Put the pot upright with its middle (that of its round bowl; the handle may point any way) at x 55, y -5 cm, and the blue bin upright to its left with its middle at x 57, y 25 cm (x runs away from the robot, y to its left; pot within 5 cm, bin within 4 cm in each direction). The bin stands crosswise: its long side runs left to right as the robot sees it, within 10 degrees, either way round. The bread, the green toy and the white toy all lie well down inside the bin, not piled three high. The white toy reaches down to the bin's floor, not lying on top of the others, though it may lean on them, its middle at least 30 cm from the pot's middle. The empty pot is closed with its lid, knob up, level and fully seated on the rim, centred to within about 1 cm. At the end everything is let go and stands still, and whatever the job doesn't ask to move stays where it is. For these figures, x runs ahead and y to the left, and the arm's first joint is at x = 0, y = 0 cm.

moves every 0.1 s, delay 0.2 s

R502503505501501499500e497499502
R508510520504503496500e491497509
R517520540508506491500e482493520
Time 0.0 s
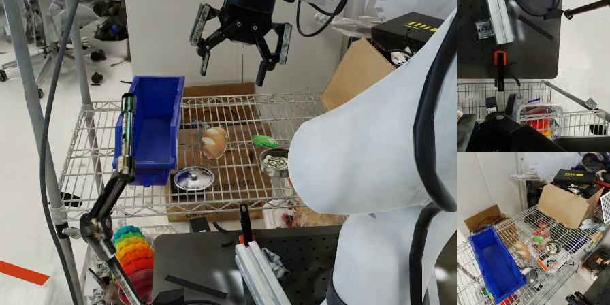C532 R502586439476595479405473486089e553493343

R528532561511509487500e472490533
R536541576513510484500e466489548
R539547584514510484500e466489560
R537548587514509485500e472491570
R531546585514507488500e480495574
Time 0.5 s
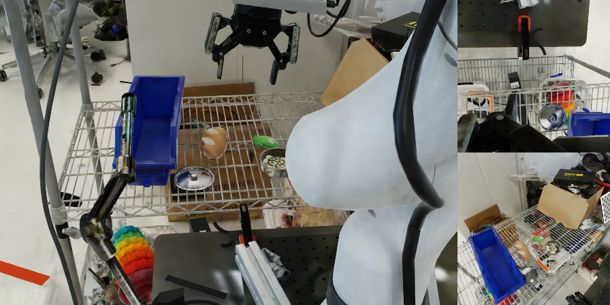C532 R513598462490600498401490492089e547492354

R522542578513505492500e489499573
R514536568512503496500e496502566
R507528555510502499500e502503554
R503518539507501500500e504504539
R500508524504501500500e503503523
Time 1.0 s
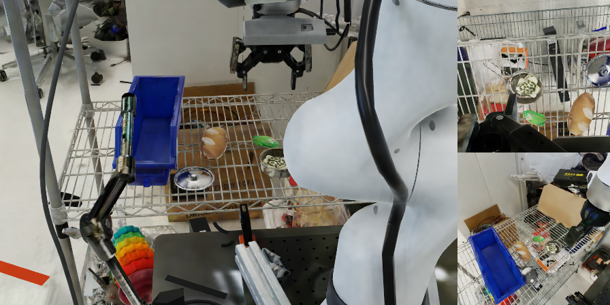C532 R522613486499599516400500496089e542490373

R498501513
R498497507
R499496504
R501497503
R502497503
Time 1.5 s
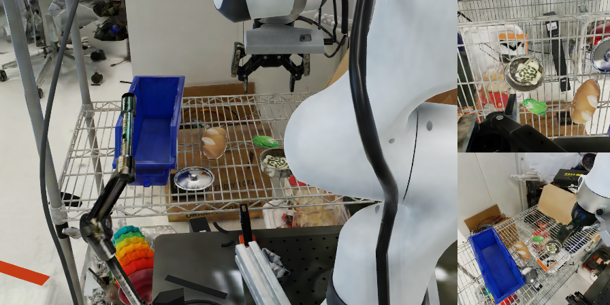C532 R521615490499598518400499496089e543491380

R502498502
R501498502
R501498502
R501498502
R501499501
R501499501
hold
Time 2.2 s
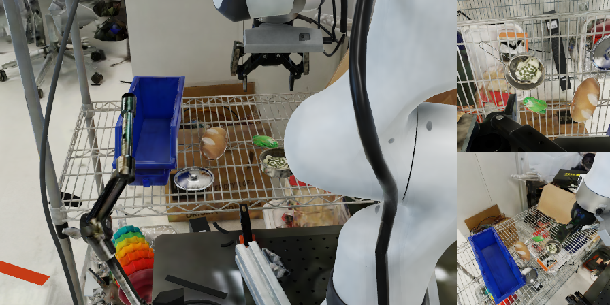C532 R521614491499598518400500496089e542491380

hold
hold
hold
R503506505499507501500
R504514508498513503500
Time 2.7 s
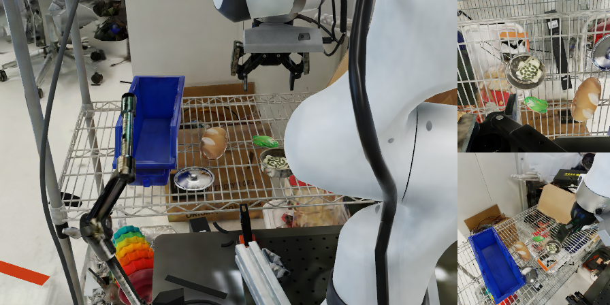C532 R521614491500598518400500497089e543491381

R506523513497519504494
R505530517496523505494
R505534519496525505491
R503536521496526505500
R503536521496527505493
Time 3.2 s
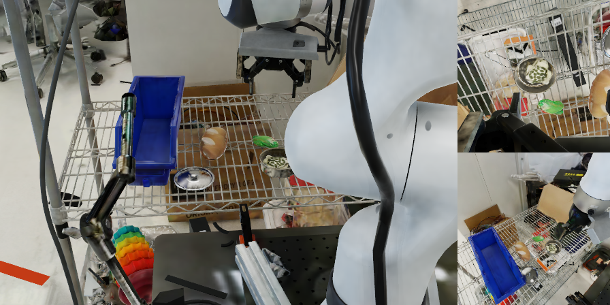C532 R524621494501599515403497523080e546493389

R504536522495527505500
R505535522495527505494
R506536521496527504500
R505536520496527504494
R504536519495527503500
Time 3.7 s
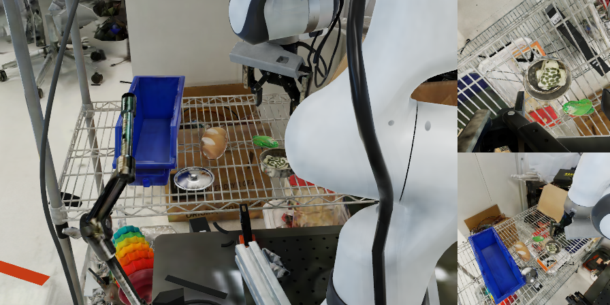C532 R527631501500599511415494553072e550498401

R503536519495527503494
R504536520495527502500
R505537519495527501492
R506537518495526500500
R506537518494526500493
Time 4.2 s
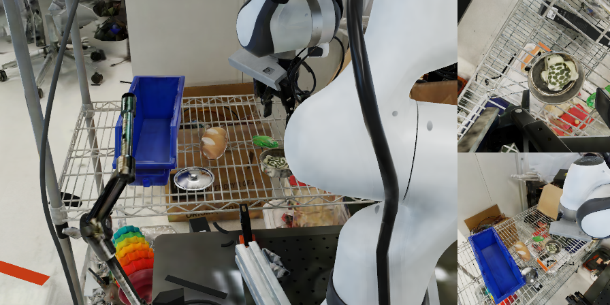C532 R529644508499600507442494581063e552506415

R506536517494525500500
R505528512495519499500
R504525509495517499500
R503522506495515499500
R503520505495514499500
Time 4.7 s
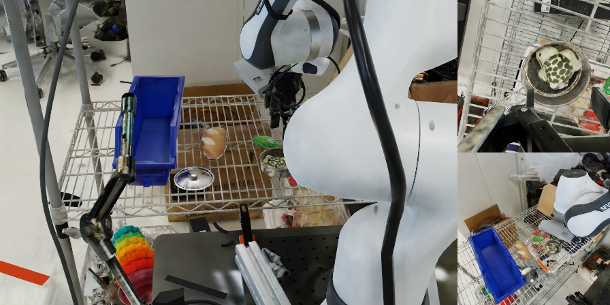C532 R532654514499600504466496594058e552513423

R502516503495510499500
R500515500496507500500
R499515498496504500500
R499515496496503500500
R499515496497503500500
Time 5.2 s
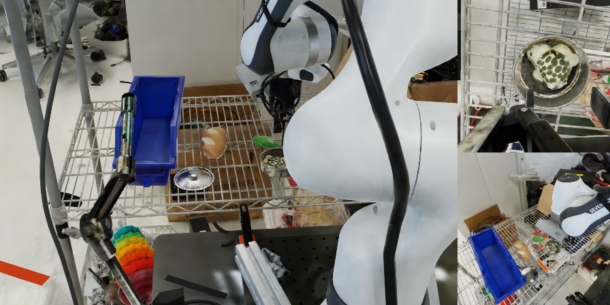C532 R533658516500600503476497597058e552517427

R499516496497502499500
R499514497497502499500
R499511497
R499508497
R499506497
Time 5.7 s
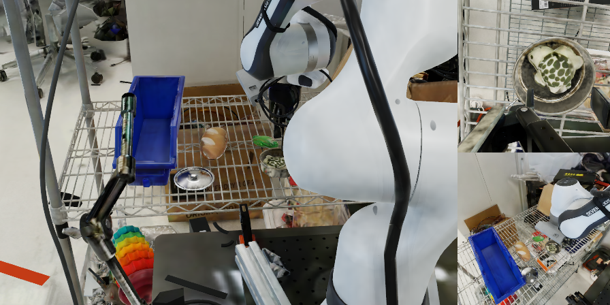C532 R532661516500600502478498597058e552518429

R500505497
R500505496
R500506496
R500506495
R499506495
R499506495
R499506495
R500506495
R500506495
R499505496
R499504496
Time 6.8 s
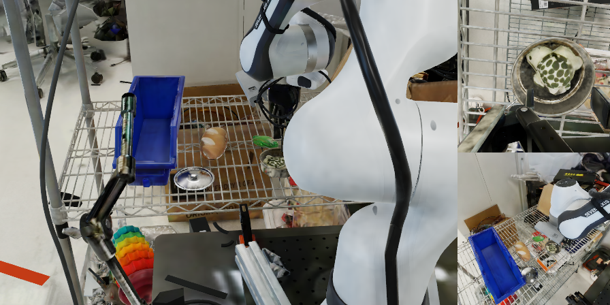C532 R533661516500600501478499598058e551519429

R500503497
R500503497
R500503497
R499503497
R499503497
R499503497
R500502498
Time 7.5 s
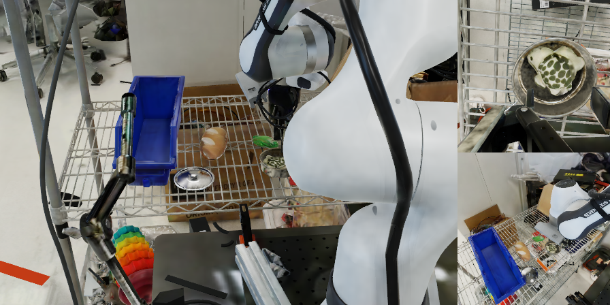C532 R532662516500600501479499598058e550519429

hold
hold
hold
hold
hold
hold
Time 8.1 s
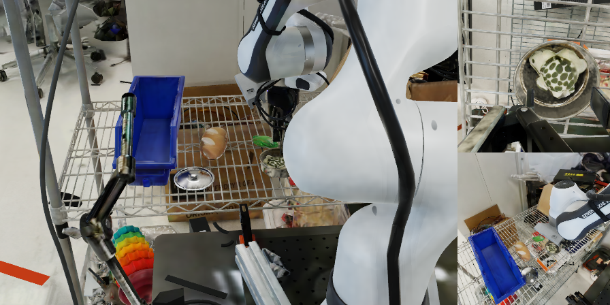C532 R532662515501600500479500598058e550519430

hold
R501506499
R502513500
R502518500
R501521502
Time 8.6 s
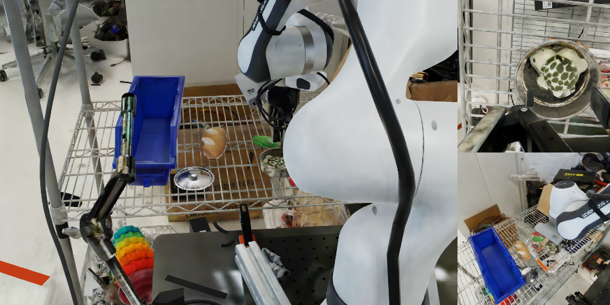C532 R533663515501600499478501598058e550520430

R500520504
R499518505
R499516505
R499514505
R499513505503500500500
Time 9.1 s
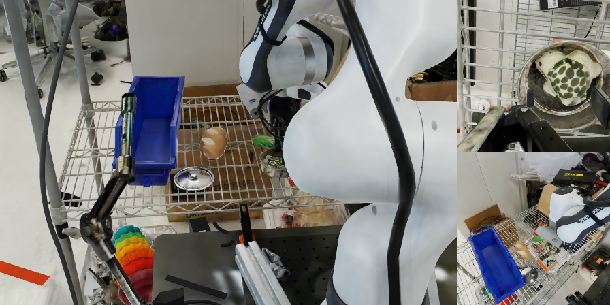C532 R533670514500600497479503598058e550524433

R499512506503500500500
R499510505
R499510505
R499511505
R499510505
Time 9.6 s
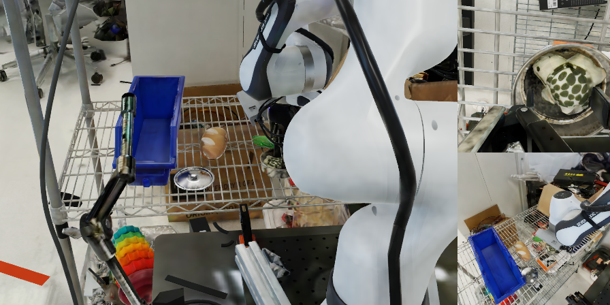C532 R533674514500600497479503598058e550526435

R499507504
R499505504
R499503504
R499502504
R499502504
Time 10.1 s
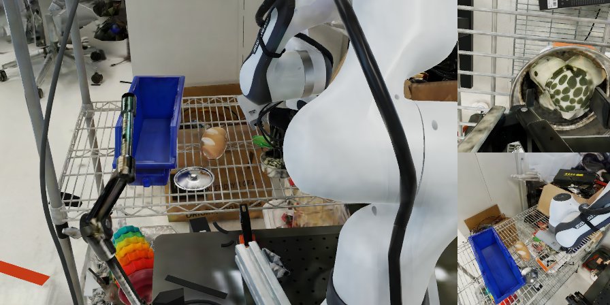C532 R533676514500600497479503598058e549528436

R499502504
R499502503
hold
hold
hold
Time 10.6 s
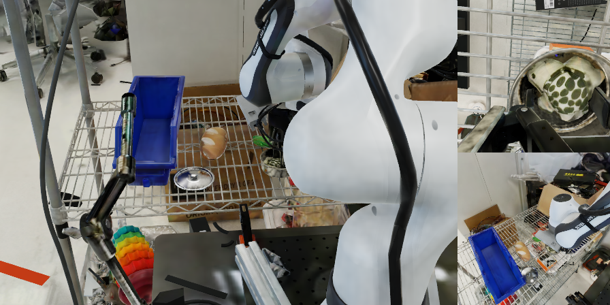C532 R533676515500600499478501598058e549528436

hold
hold
hold
hold
hold
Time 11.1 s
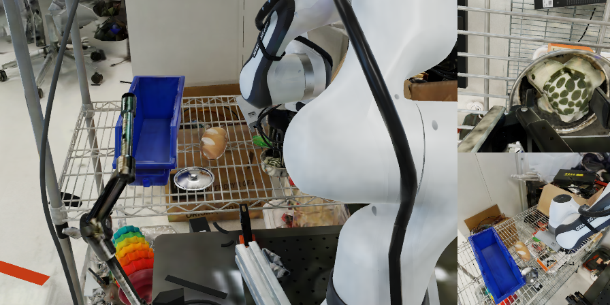C532 R533676516500600500479500598058e549528436

hold
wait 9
R500499499500500500460
R500499499500500500460
R500499499500500500460
R500499499500500500460
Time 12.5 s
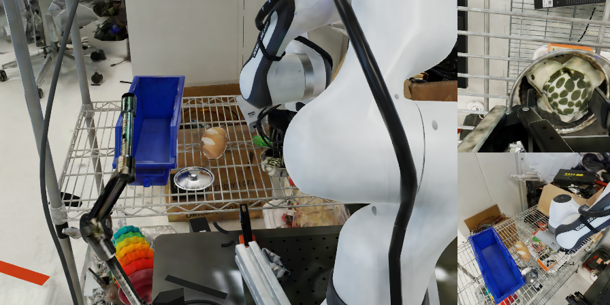C532 R533676516500600500479500598046e549528436

R500499498500500500460
R500499498500500500460
R500499498500500500460
R500499498
R500499498
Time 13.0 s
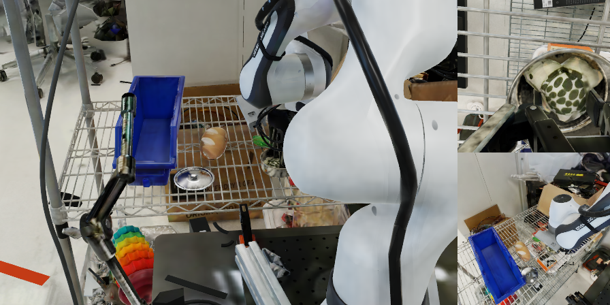C532 R533676516500600500479500598045e549528436

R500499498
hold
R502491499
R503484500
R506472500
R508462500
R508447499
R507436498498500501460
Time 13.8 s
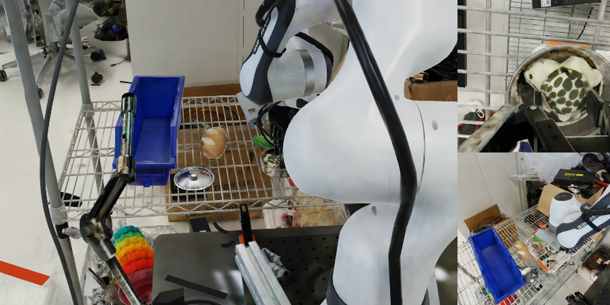C532 R534670516501600502479498598037e549523432

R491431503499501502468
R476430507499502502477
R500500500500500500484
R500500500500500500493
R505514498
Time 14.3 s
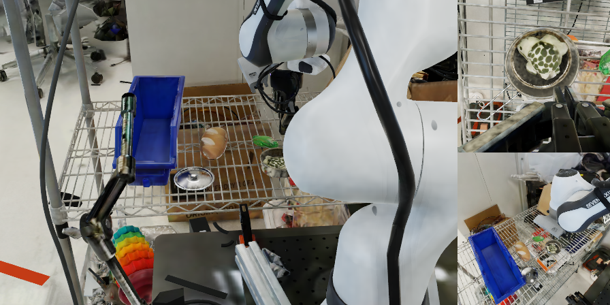C532 R533651519502600504480497598000e549515426

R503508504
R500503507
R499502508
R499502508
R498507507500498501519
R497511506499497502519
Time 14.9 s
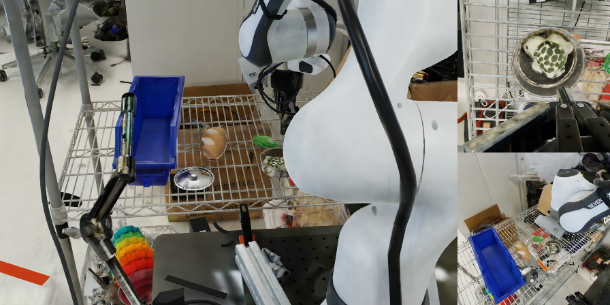C532 R534653517503600503481498598000e549514425

R496516505499495502535
R496519505498494503527
R495521505498493503535
R495521507499493503527
R495519509499494504518
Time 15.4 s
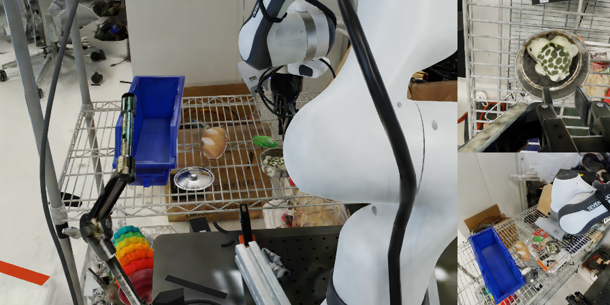C532 R534656515503600501478500598037e549515426

R495517510500495503511
R496515511500496503500
R496515512500497503500
R497515513500497503500
R497514513500497503500
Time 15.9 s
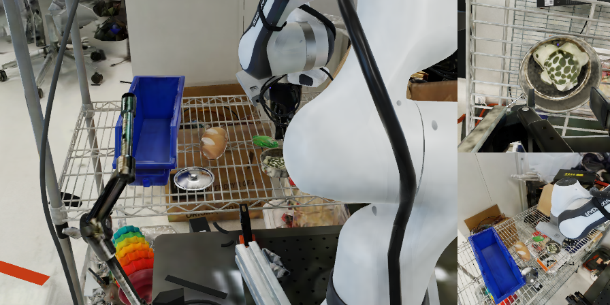C532 R533661514501600500476500597056e549518428

R498511514500497502500
R498509514501497502500
R498507514501497502500
R498506514501498502500
R498506513500498502500
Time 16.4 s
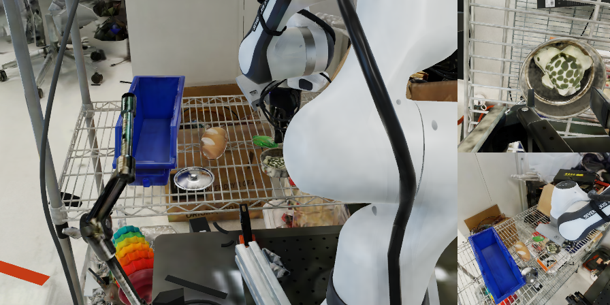C532 R533663514501600500475500597056e549519429

R498506513500498502500
R498506513500498502500
R498506513500498502500
R498506513500498502500
R498506511
R499504508
R499502504
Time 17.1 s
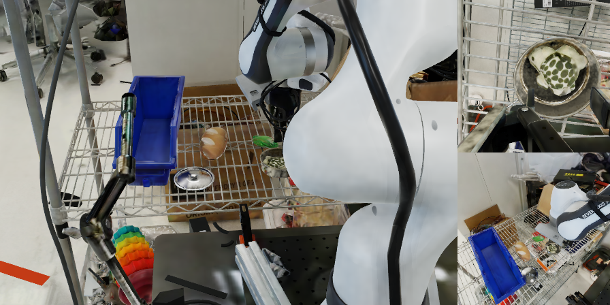C532 R533663517500600501474499597056e550520430

R498500501
R498499500
R498498499
R498498499
R498498499
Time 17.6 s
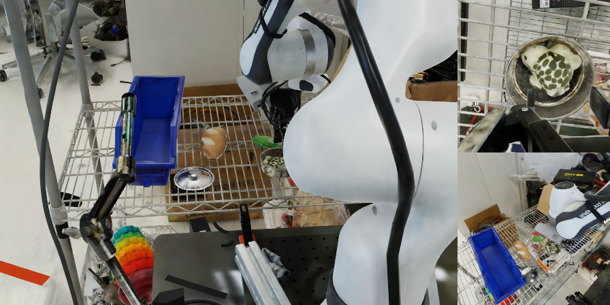C532 R533664518500600501473499596056e550521431

R499498499
R499498498
R499499498
R499499498
R499499498
R499499498
R499499498
R499499498
R500499498
R500499498
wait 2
R500502496
R500505492
R501509491499500500500
R501513490
R501515492
R501516494
